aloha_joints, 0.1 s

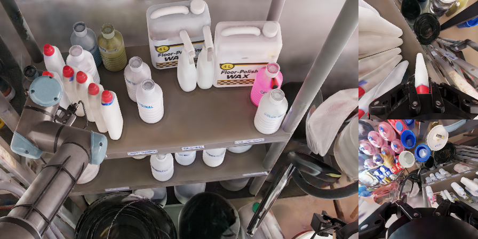R joints 46 -127 110 -95 -69 -42, 379 -318 532, 50 1 -87, -3 100 0, 88. L joints 92 -78 115 -131 -71 -76, 516 507 216, 7 33 -94, -98 19 -1, 37. Camera 86 -46 1546, 38 11 -92, 28 -96 0
[1.605, -1.369, 1.999, -2.291, -1.231, -1.324, 0.43, 0.795, -2.212, 1.915, -1.656, -1.209, -0.729, 1.00]

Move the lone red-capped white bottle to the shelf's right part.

[1.603, -1.406, 1.968, -2.215, -1.237, -1.326, 0.00, 0.795, -2.212, 1.915, -1.656, -1.209, -0.729, 1.00]
